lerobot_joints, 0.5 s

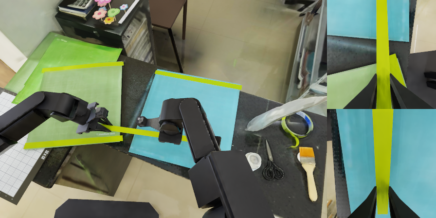R joints -37 56 47 -81 -45 66 68, 374 -377 54, -1 1 -100, 99 -11 -1, 18. L joints 41 2 -52 62 32 -51 -55, 399 -156 45, -8 -60 -79, -99 12 1, 18. Camera 148 -394 721, 44 7 -90, 5 -100 -5
{"right_j1.pos": -36.5, "right_j2.pos": 56.3, "right_j3.pos": 46.8, "right_j4.pos": -80.6, "right_j5.pos": -45.0, "right_j6.pos": 66.3, "right_j7.pos": 68.3, "right_grip.pos": 18, "left_j1.pos": 40.9, "left_j2.pos": 2.0, "left_j3.pos": -52.3, "left_j4.pos": 62.0, "left_j5.pos": 32.0, "left_j6.pos": -51.3, "left_j7.pos": -54.7, "left_grip.pos": 18}

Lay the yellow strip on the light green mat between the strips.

{"right_j1.pos": -39.7, "right_j2.pos": 52.2, "right_j3.pos": 49.1, "right_j4.pos": -79.8, "right_j5.pos": -46.3, "right_j6.pos": 66.6, "right_j7.pos": 71.9, "right_grip.pos": 13, "left_j1.pos": 39.4, "left_j2.pos": -2.5, "left_j3.pos": -51.1, "left_j4.pos": 67.5, "left_j5.pos": 34.5, "left_j6.pos": -49.8, "left_j7.pos": -56.8, "left_grip.pos": 16}
